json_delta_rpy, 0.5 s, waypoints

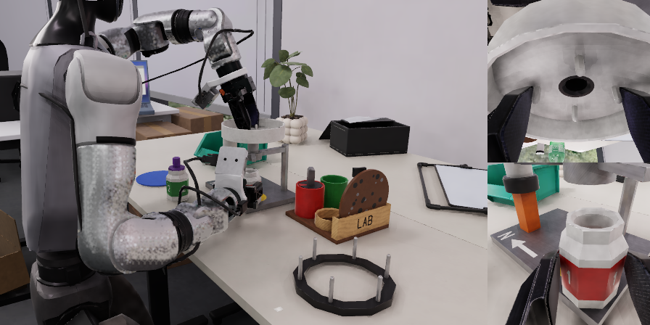R 282 -9 52, 76 65 -8, 65 -76 1, 44. L 308 20 159, 29 -28 -92, 70 71 0, 63. Camera -116 -660 327, 49 82 -29, 86 -51 0

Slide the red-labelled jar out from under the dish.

{"right": {"position": {"x": -37.6, "y": -40.3, "z": 4.9}, "rotation": {"roll": 0.8, "pitch": -0.2, "yaw": 0.0}, "grip": 0.00}, "left": {"position": {"x": 0.2, "y": 0.2, "z": -7.5}, "rotation": {"roll": -0.1, "pitch": 0.1, "yaw": 0.0}, "grip": 0.60}}
